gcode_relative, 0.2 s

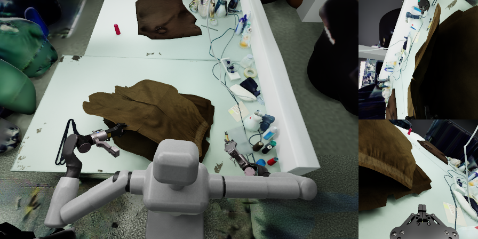R 346 -310 152, 86 46 -21, 50 -71 49, 0. L 324 299 320, 59 -68 -43, -48 14 -87, 17. Camera -149 -1 1288, 49 1 -87, 5 -100 2

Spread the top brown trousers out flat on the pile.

T1 G91 G1 X0.1 Y0.0 Z-0.1 A0.1 B0.1 C0.0 S0.0
T2 G91 G1 X0.0 Y0.0 Z0.0 A0.0 B0.0 C0.0 S0.0
